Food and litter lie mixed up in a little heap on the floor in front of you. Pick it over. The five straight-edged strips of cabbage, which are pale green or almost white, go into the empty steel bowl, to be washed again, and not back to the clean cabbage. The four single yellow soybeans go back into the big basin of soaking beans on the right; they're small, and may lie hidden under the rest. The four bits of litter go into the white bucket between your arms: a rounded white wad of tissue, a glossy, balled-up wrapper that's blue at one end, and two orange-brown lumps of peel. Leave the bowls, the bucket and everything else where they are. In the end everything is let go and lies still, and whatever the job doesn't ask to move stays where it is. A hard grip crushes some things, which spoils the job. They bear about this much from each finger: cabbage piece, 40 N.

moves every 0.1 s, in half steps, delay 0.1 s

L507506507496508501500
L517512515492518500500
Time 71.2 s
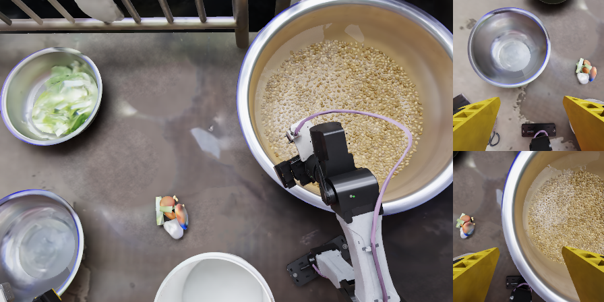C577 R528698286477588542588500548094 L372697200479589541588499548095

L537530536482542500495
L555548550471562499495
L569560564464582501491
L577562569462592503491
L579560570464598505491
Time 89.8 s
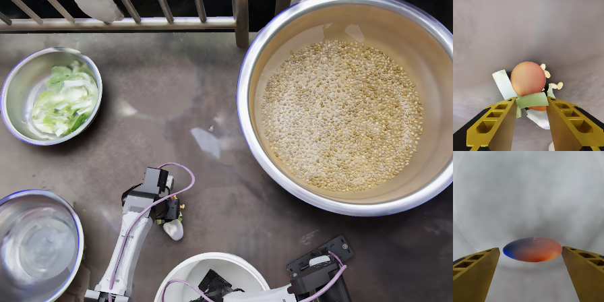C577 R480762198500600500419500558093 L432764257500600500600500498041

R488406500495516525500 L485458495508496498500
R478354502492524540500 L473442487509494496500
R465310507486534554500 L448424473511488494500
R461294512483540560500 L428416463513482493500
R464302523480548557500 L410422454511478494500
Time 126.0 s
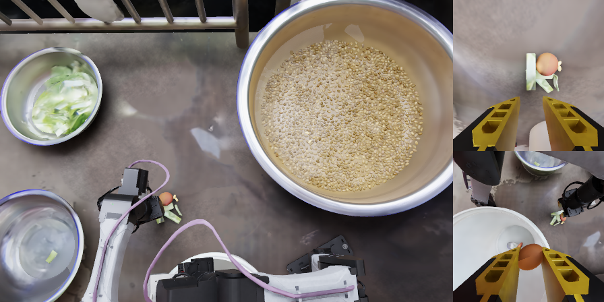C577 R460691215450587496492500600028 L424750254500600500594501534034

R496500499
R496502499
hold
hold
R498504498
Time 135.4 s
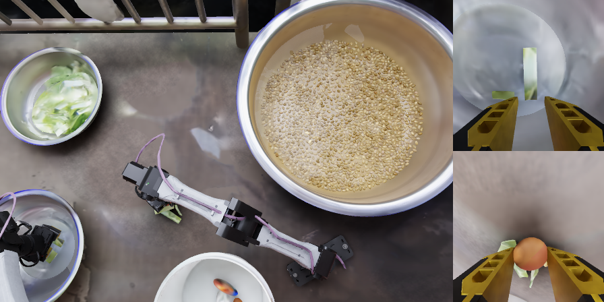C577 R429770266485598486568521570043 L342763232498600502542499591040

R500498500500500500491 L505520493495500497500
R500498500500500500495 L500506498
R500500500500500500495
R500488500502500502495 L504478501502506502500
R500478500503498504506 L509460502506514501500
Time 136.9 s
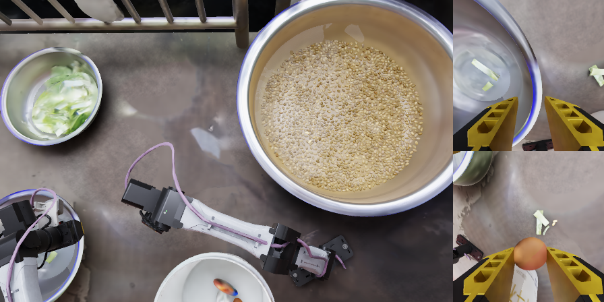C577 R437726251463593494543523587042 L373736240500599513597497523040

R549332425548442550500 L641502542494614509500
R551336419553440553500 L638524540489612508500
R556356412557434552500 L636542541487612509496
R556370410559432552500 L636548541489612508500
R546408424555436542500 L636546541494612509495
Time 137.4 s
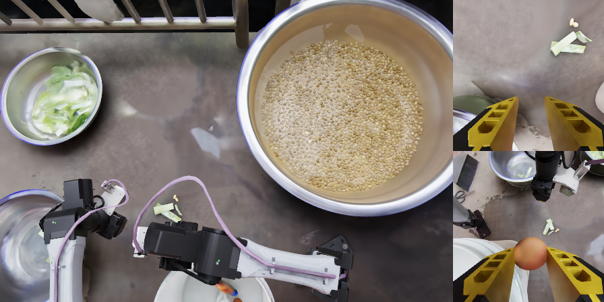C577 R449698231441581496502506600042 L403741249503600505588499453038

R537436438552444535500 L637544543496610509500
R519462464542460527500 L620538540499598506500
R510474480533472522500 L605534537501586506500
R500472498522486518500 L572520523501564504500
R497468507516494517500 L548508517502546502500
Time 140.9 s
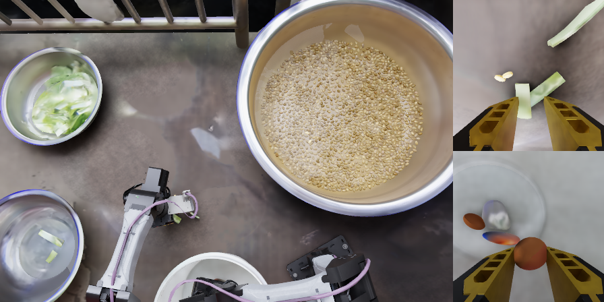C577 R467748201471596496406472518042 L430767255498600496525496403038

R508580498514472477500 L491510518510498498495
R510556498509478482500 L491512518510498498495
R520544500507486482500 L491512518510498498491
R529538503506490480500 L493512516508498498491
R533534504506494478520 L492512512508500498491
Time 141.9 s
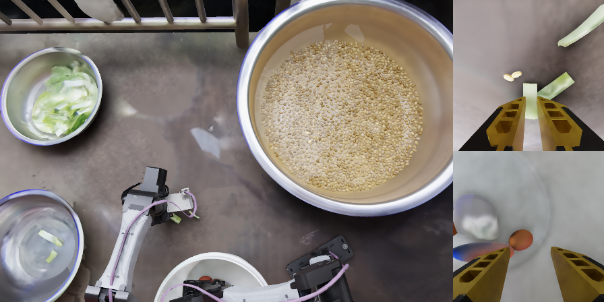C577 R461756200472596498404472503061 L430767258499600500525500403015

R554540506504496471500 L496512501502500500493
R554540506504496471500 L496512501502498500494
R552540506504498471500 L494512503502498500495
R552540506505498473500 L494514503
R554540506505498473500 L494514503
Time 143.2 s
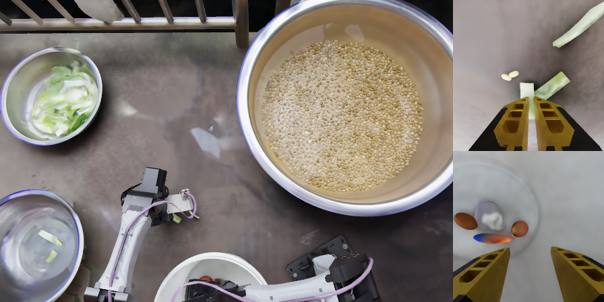C577 R465739201458591495411460520061 L430766257500600500525500403005

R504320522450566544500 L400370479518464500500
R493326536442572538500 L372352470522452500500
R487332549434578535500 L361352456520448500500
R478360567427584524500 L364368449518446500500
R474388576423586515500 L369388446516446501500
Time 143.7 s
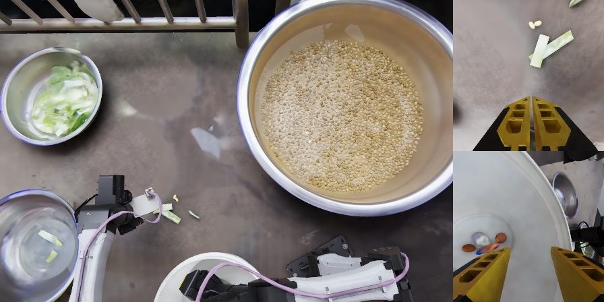C577 R462702207428569493445449566061 L409746253499599511548510413003

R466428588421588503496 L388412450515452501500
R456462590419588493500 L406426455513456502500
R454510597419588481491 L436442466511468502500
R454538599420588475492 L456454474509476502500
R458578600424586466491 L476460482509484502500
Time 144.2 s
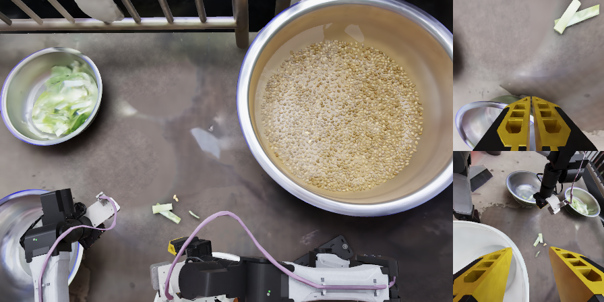C577 R453689227425565508497484599053 L388734246496599516569515429003

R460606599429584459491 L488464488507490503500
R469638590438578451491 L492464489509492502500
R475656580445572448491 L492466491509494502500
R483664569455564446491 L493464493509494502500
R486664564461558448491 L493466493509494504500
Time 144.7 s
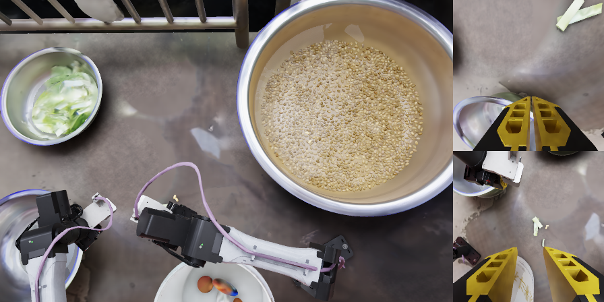C577 R442713249452587513546512588037 L387734245496599516571514431003

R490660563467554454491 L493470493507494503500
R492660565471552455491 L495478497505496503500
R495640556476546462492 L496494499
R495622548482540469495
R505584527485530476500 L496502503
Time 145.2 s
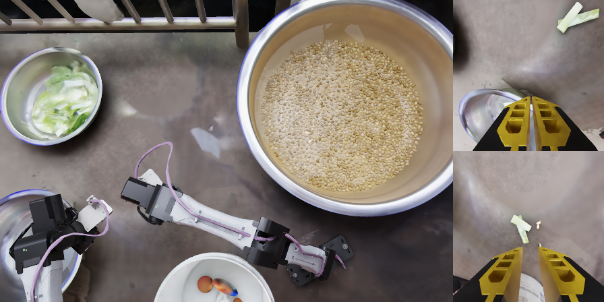C577 R436745263480598508574510567022 L387729244494598519573517434003

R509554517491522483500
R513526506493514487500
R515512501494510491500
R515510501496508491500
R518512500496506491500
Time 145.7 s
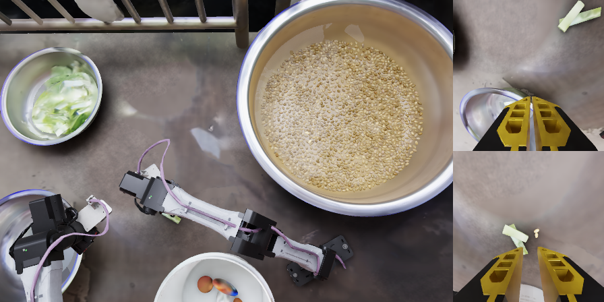C577 R435753266486599506580508559021 L386729244493598519573518434003

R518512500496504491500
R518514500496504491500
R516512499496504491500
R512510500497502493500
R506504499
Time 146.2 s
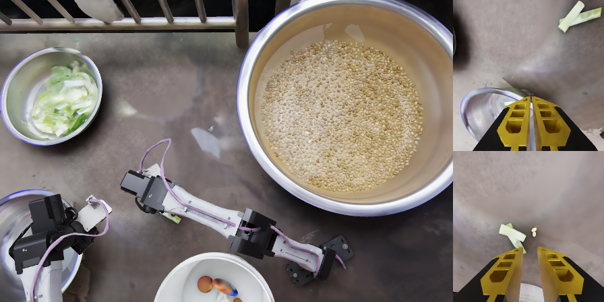C577 R436754266489599505582507557021 L386729244493598520573518434003

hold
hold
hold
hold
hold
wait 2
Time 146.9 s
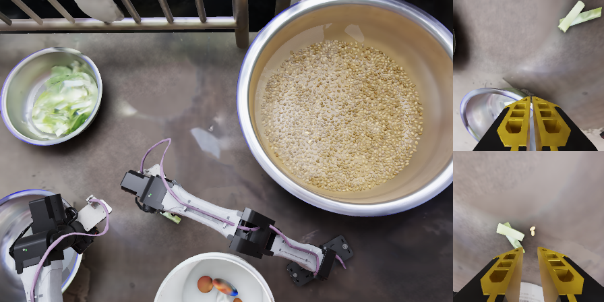C577 R437755266490599504582506557021 L386729244493598519573518434003

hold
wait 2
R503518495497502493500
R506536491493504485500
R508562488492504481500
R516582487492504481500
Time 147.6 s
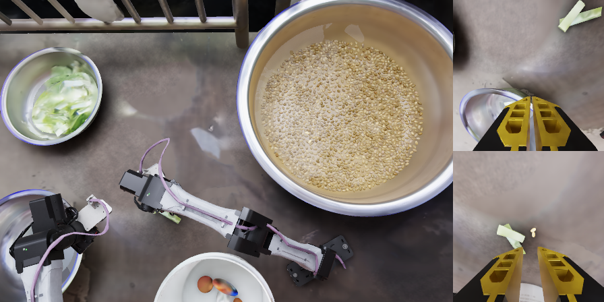C577 R436757266492600503583505556021 L386730244493598519573518434003

R518578488493504485500
R513566491497502493500
R503550495
R499540496
R496524499
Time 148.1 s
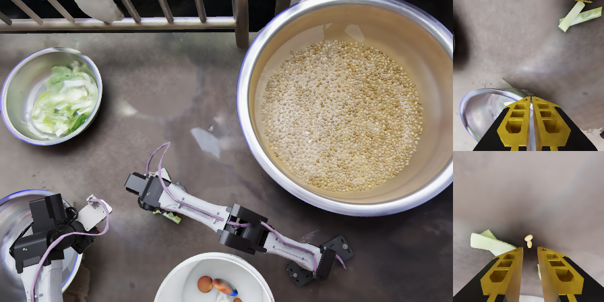C577 R439769265500600500584500555021 L386730244493598519573518434003

R497516496
R501514496
R503514495
R505514495499500496495
R505514495499500496495
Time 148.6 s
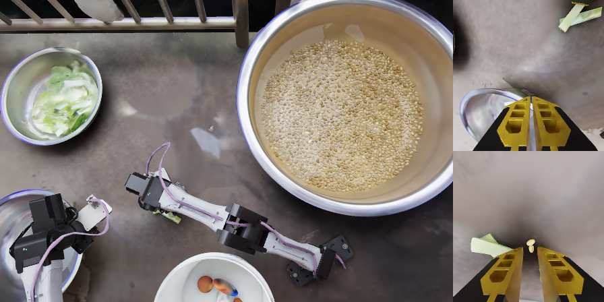C577 R438769265498600501584501555020 L386730244493598519573518434003

R505514495499500496491
R505514495499500496492
R503510495500500498493
R499504496500500500495
R499492496500500502495
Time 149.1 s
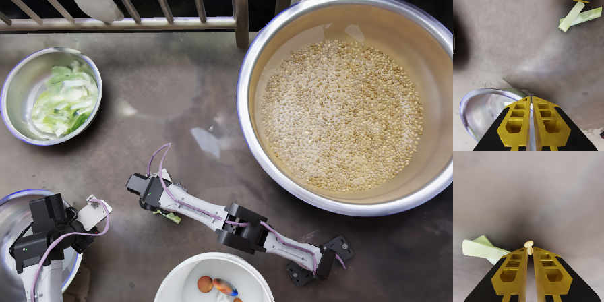C577 R439771265500600500584500555006 L386729244493598519573518434003

R499482496500500502495
R506454499501502504495
R513428502501504506495
R534388510502510508506 L513506504497492496500
R555348520504516509500 L526514507497484493500
R579318531504524509500 L561536519489460486523
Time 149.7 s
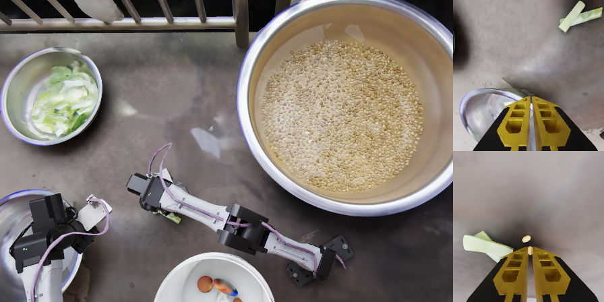C577 R441767265501600500585499553005 L386730245494598519574518435003

R600312544504530509500 L593554527484440481523
R621330546503536506500 L621570536480420479537
R634348541500538502500 L631578534476404480525
R640360538503540504500 L626574530479394484537
R642366538505542507500 L617570526482390489525
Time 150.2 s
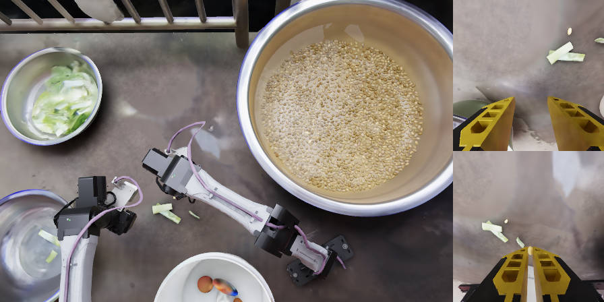C577 R458738275495600504594504534005 L407742253498600509593505462054

R639374536508544511500 L595556518484400493517
R635382535511544514500 L578544513489412496500
R618404530511540514500 L552530506491432498500
R600424523511536512500 L533520500493448497500
R572446515508526509500 L513510495494466499500
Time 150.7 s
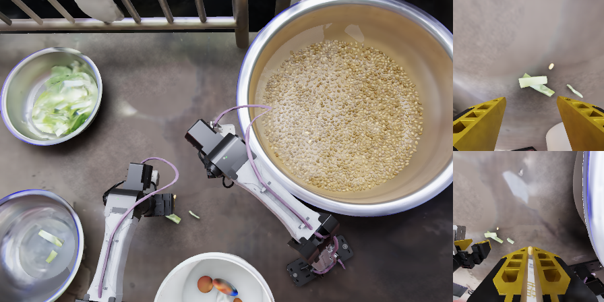C577 R483718285490599511599510506005 L426753259499600502600500509076

R550460507505518505500 L505504493494478499500
R531470500505510505500 L500502492494488501500
R522472496505504503500 L500504488494492501500
R517472493505502505500 L499506486494494501500
R515470493507502505500 L499506486492496502500
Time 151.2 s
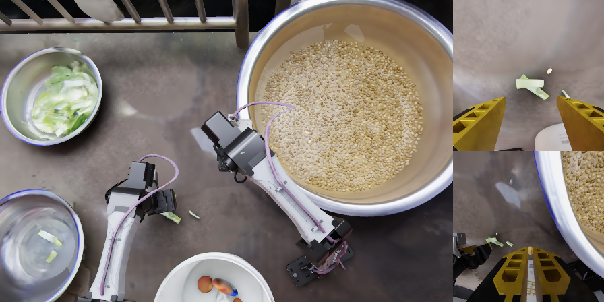C577 R489716287490599512599511497005 L427753260500600503598500520076

R515470493507502505500 L497506486492498502500
R515468495507502505500 L498506488
R513472495507502505500 L499504494
R510482498
R504494499
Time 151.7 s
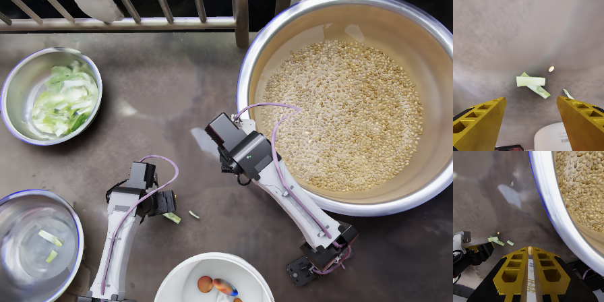C577 R491713286487598515599513496005 L427753259499600500598501522076

hold
R500504502
R500504502
R500504502
R498504502
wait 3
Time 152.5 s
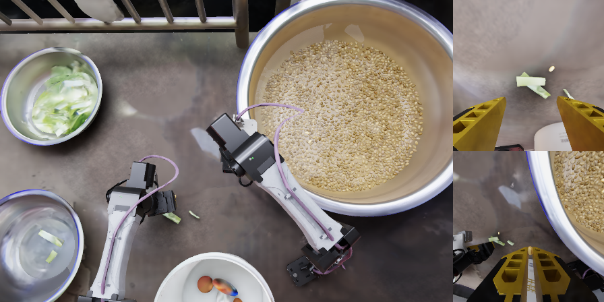C577 R491712286487598516599513496005 L427753259499600500598501522076

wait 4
R516498507500506500500 L500518498
R531494514502512502500 L501534496
R576490534505532507500 L501558494
R611486548512548510500 L501568496
R635494557515560513500 L501558504506502499500
R638506561517564515500 L502548510508502498500
R624546559510562510500 L502532512508502498500
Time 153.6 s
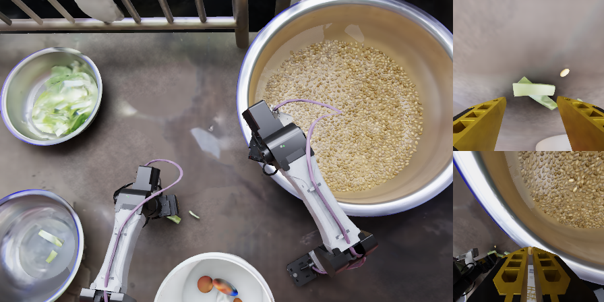C577 R512715293492598518594514468005 L427765256499600496598502522076

R611578560503558506500 L502522512508502498500
R597598559499552504500 L501514506
R593604557501548504500 L500512500
R585608559501544504500 L500508498
R580612556501540504500 L499506496
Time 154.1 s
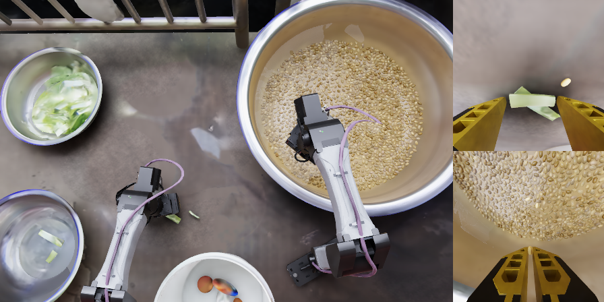C577 R537733300499599514574511434005 L427768258499600500598501522076

R561598551503532504500 L501506494
R548582546505526503500 L501506494
R528554537507516505500 L501506494498500500495
R516536530509512502500 L500502498500500500495
R506518521507506503500 L500500500500500500491
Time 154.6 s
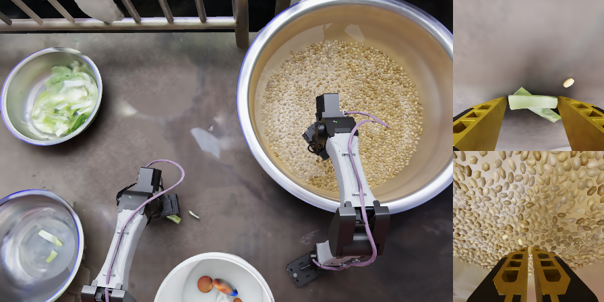C577 R549751306501599511559508420005 L427769258499600499598501521074

R499508516507502503500 L500500500500500500491
R498504513505500503523 L500498500500500500491
R498504509503500504523 L500498500500500500491
R497504505500500502514 L500498500500500500491
R497504505 L500498500500500500491
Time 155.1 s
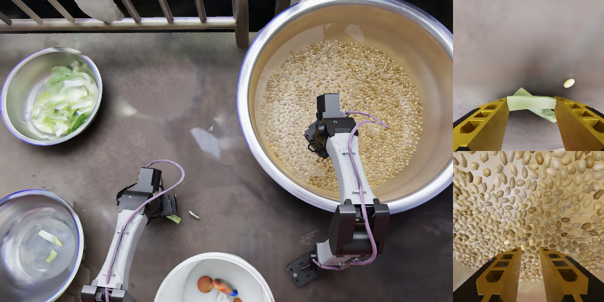C577 R550753307501599513558510419027 L427769258499600499598501521062

R496504503 L500498500500500500495
R496502503 L500498500500500500495
R492482502502496502500 L500498500500500500495
R485466499504490501500 L500498500500500500506
R464422493508476500500 L500488498502500500500
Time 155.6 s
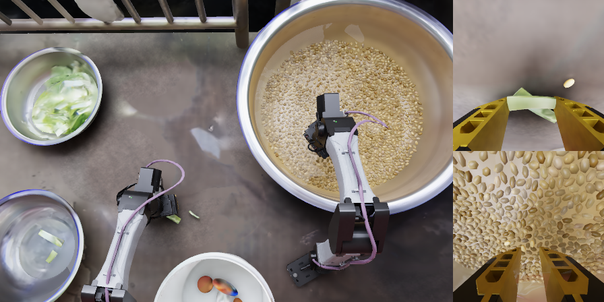C577 R550753308501599513558510419027 L427769258499600499598501521062

R445378488514462499500 L498478498504500499500
R414340478520444498500 L485448495508498500500
R400328467524436497500 L471420489512496500500
R388342450520428496500 L443386479518492499500
R384362439515424493500 L411362471522486500500
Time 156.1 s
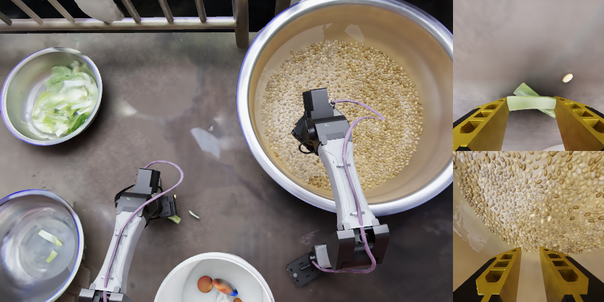C577 R536732307496597524576518438027 L426765257500600501598500521062

R373386433508414490500 L384362461523482502500
R368402428508408486500 L375372455521480502500
R361430425502402481500 L394402456515482503500
R361462423497398474500 L410426458513486504500
R362506427492398467500 L441450467509492502500
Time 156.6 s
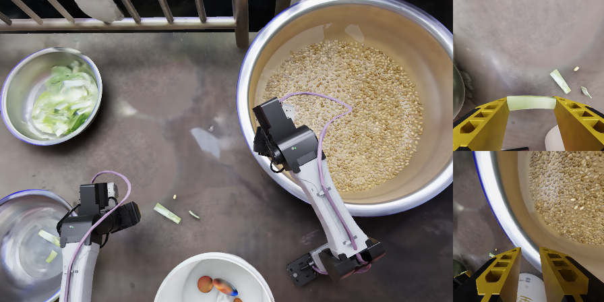C577 R507711296485595527598518490027 L404742250498599514594497535062

R366532428489400465500 L461464475507496503500
R373552433492406467500 L479472488
R376562439492410471500 L490480492
R381574446496416478500 L495482495
R381580452499420484500 L495482495
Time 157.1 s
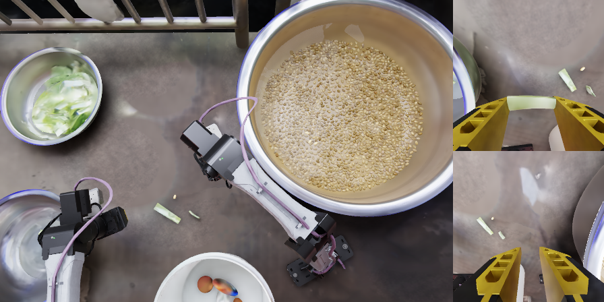C577 R476721283491599511587503549027 L398738247497599515593497537062

R381586454502424491500 L495480497
R372586460504426499500 L495482497
R368588462507430505500 L495482497
R365588465508432511500 L497488496
R378576469507442513500 L498496498
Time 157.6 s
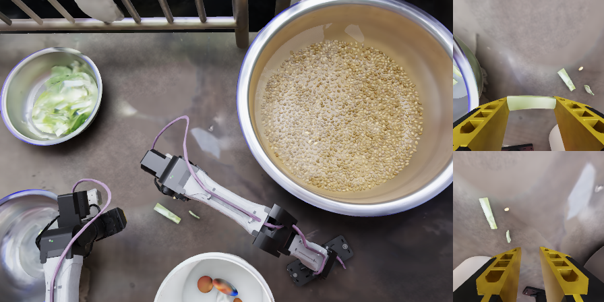C577 R453743273496600505557499582027 L397736247497598517593497537062

R391562472507448515500
R415536484507462515500 L500504502
R437518488505470515500
R458500492504480511500
R472492493502486510500
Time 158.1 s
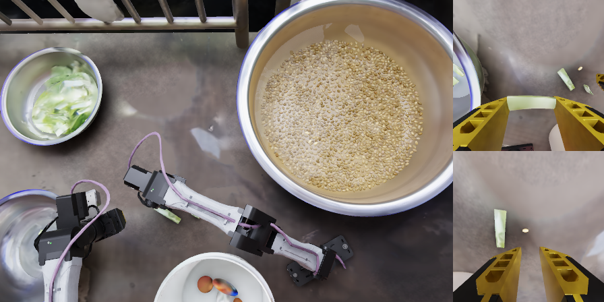C577 R439756270491599506536498593027 L397735246497598518593497537062

R480492492501490506500
R484492489501492504500
R486492489501492504500
R486494489501492504500
R488496490500494502500
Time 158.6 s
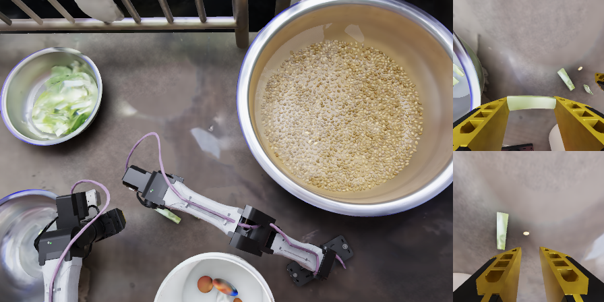C577 R437755270489599506533498594027 L397735246497598518593497537062

R493496493
R496498499
hold
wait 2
R504508499497502494500 L481492496
R506514499494504489500 L464482491503500504500
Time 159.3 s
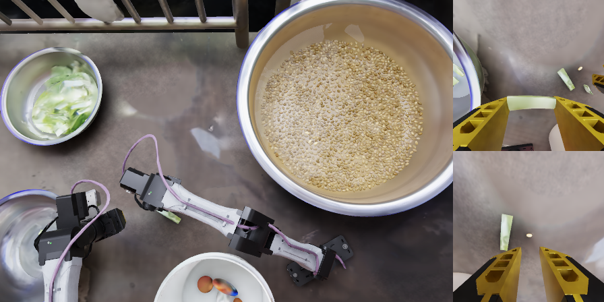C577 R435755269487599506531498595027 L397735246497598518593497537062

R510538498490506482500 L416462476506502509500
R517560495487508474500 L379440464511504512500
R525570493489508476500 L350442452507508515500
R527568493492508481500 L339446448505514517500
R525550493495506487500 L347492446494522513500
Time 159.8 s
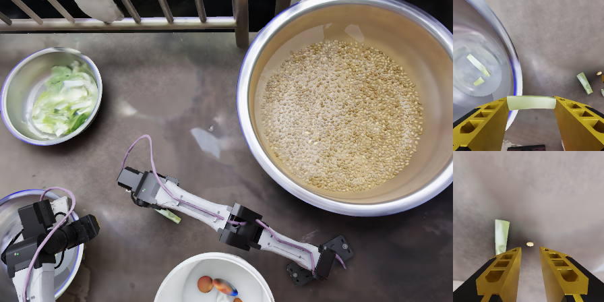C577 R434764269496600502531499595027 L376732241492598519592500540062

R512540500497506494500 L357538448483526507500
R503524504 L368588452473530499500
R503524504 L375622457468534492500
R506518501500506498500 L386630459472536491500
R506512501500506498500 L393620464478536492500
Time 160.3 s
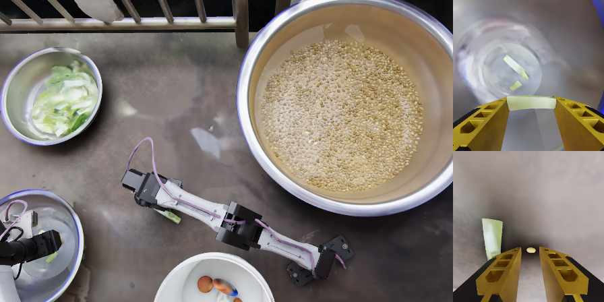C577 R436770268499600501531500595027 L346745230493599508595504531062

R508510500500506498500 L411598472487536494500
R508508500500506498500 L426582484491534496500
R510508500500506498495 L449556491495528497500
R508504500500506498495 L467540496498524498500
R508502500500504498491 L484518499498516500500
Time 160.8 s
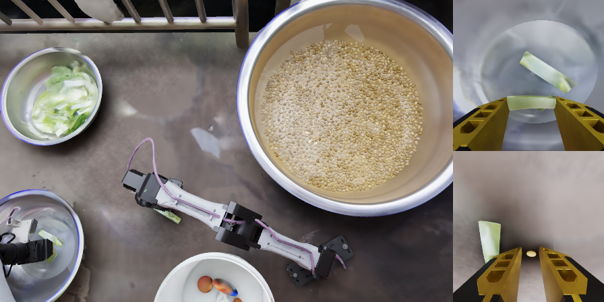C577 R436771268499600501532500595024 L331764224499600500599501515062

R508502500500504498491 L492506502500510500500
R508502500500502498491 L494502501500506500520
R508504500500502498492 L496504501500504500520
R508502500499502496493 L496502499500502500513
R506502501499500496494 L496504499
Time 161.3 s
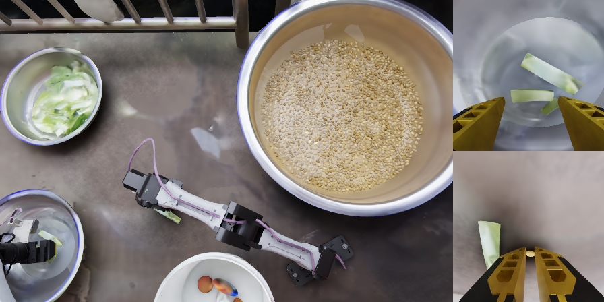C577 R436771268498600501533500594012 L329765225499600500600501510080

R506502501499500496495 L498504498
R506502501499500496495
R506492501500500498506 L506486501500492498500
R508482500500500500500 L515470501502482500500
R511454504503502506500 L543430510506464499500
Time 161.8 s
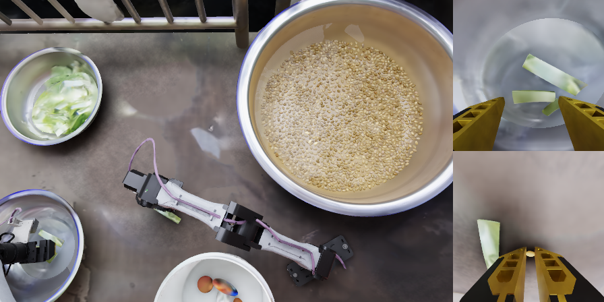C577 R436771268500600500534500594012 L329765225498600501599502510081

R514424508506504511500 L571396517510446498500
R534384518509508517500 L603360525514438499500
R545346530513514524500 L627340534518436500500
R568324544516520530500 L648350536520436496500
R581322551518524531500 L655374533517438491500
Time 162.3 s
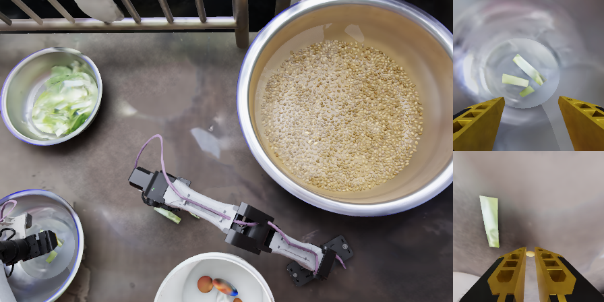C577 R445760268498600501538500593012 L341747230495600506593502537081

R598338554518528529500 L663410529512440488500
R602354553518532527500 L669432528507444484500
R610368554519536527500 L674462527501450485495
R616374553521538526500 L675482529497454486495
R618384550522540528500 L669508528491456487491
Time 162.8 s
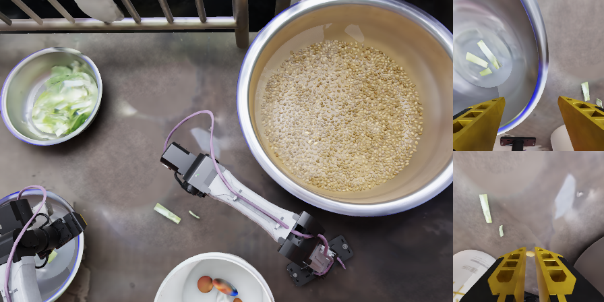C577 R467732278485598511557500582012 L373733240497599510580496560078

R616390553524540528500 L662524528488458490491
R601412546523538524500 L654544525486458492491
R581428541521534522500 L648566526483458495491
R553450530518524517500 L642580527483458497491
R532462526515518515500 L634582531486460501491
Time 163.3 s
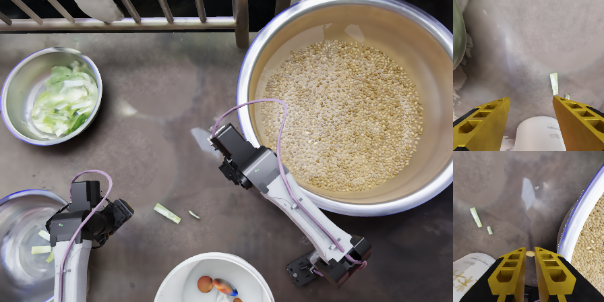C577 R490716286479595524577501564012 L407740248502600503569496572062

R512468520514510511500 L614566531494462503491
R501472516514504509500 L596550532501464504491
R494470513514502509500 L562528527505470503491
R494472513514502509500 L539516521505474503491
R494472513514502509500 L514506511503482504491
